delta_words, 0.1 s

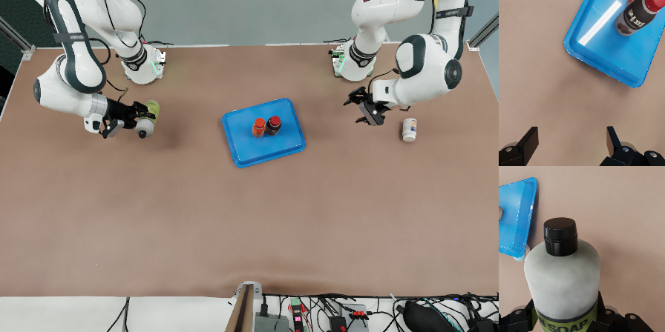R -421 869 501, 55 82 16, -76 57 -30, 61. L 371 831 509, -36 90 25, -62 -43 65, 78. Camera 1038, -2 94 33, 100 2 0

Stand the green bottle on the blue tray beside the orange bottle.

R right 44 up 12 near 12 tipnear 7 ccw 3 tipright 4 close 41 L right 43 down 10 away 1 tipaway 7 ccw 2 tipright 6 close 1
